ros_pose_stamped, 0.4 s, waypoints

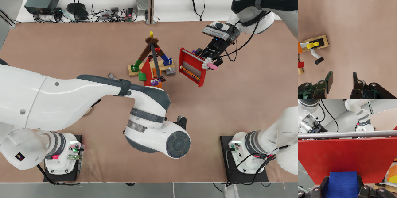R 324 -204 324, -64 63 -43, 77 52 -37, 51. L 82 -2 223, 33 14 -93, -94 7 -33, 37. Camera -53 19 934, 35 1 -94, 0 -100 -1
right_pose: {position: {x: 0.3239, y: -0.2035, z: 0.3241}, orientation: {x: -0.479, y: -0.697, z: -0.094, w: 0.526}}
right_gripper: {position: 0.0505}
left_pose: {position: {x: 0.0824, y: -0.0017, z: 0.2226}, orientation: {x: -0.678, y: 0.712, z: -0.067, w: 0.171}}
left_gripper: {position: 0.0374}

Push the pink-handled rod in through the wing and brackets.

right_pose: {position: {x: 0.3514, y: -0.2104, z: 0.2594}, orientation: {x: -0.564, y: -0.731, z: -0.145, w: 0.356}}
right_gripper: {position: 0.0108}
left_pose: {position: {x: 0.1359, y: -0.0082, z: 0.1575}, orientation: {x: -0.654, y: 0.660, z: -0.108, w: 0.355}}
left_gripper: {position: 0.0378}
